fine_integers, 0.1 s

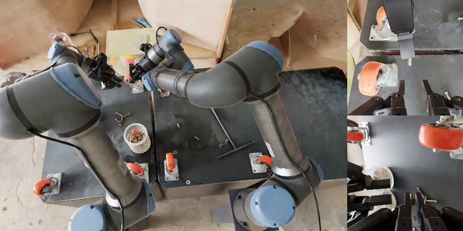R 628 171 159, -16 70 -70, -1 -71 -71, 9. L 619 233 161, 0 -62 -79, -100 0 0, 25. Camera -16 11 1074, 43 -3 -90, -10 -100 -2
62759,17081,15921,-23490,-704,1869,887,61945,23296,16060,18378,-18374,6357,2452

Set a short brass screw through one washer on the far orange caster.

62903,16424,16520,-23480,-688,1867,31,62020,23709,16479,18398,-18428,6376,2463
